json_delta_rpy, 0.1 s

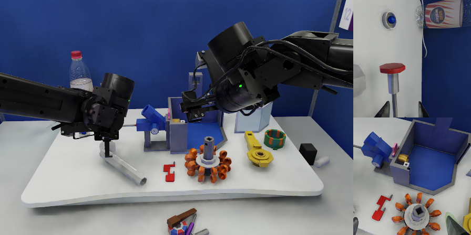R 304 -75 206, 76 24 -60, 30 -95 0, 81. L 425 169 115, 85 24 -48, 49 -1 87, 28. Camera -209 29 465, 88 -6 -48, -7 -100 0

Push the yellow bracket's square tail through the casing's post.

{"right": {"position": {"x": 0.7, "y": -4.2, "z": -4.2}, "rotation": {"roll": -0.1, "pitch": 0.0, "yaw": -0.5}, "grip": 0.94}, "left": {"position": {"x": -0.3, "y": -0.2, "z": 1.2}, "grip": 0.33}}
